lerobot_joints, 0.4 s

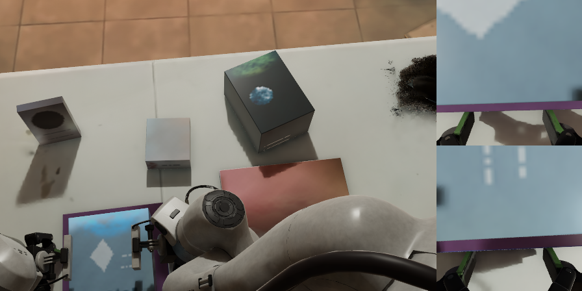R joints 22 29 24 -132 16 170 -64, 379 121 14, -1 31 -95, 100 4 0, 90. L joints 24 11 -11 -153 -41 156 141, 374 357 11, 1 -31 -95, -100 -3 0, 91. Camera 127 47 1104, 43 -4 -90, -9 -100 0
{"right_j1.pos": 21.6, "right_j2.pos": 29.0, "right_j3.pos": 24.1, "right_j4.pos": -132.4, "right_j5.pos": 16.5, "right_j6.pos": 170.5, "right_j7.pos": -64.2, "right_grip.pos": 100, "left_j1.pos": 23.8, "left_j2.pos": 11.2, "left_j3.pos": -11.2, "left_j4.pos": -153.4, "left_j5.pos": -40.9, "left_j6.pos": 155.6, "left_j7.pos": 141.4, "left_grip.pos": 100}

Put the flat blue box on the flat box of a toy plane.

{"right_j1.pos": 23.8, "right_j2.pos": 29.4, "right_j3.pos": 22.8, "right_j4.pos": -130.4, "right_j5.pos": 15.6, "right_j6.pos": 169.2, "right_j7.pos": -62.3, "right_grip.pos": 100, "left_j1.pos": 22.8, "left_j2.pos": 9.8, "left_j3.pos": -12.2, "left_j4.pos": -154.2, "left_j5.pos": -41.4, "left_j6.pos": 155.5, "left_j7.pos": 139.8, "left_grip.pos": 100}
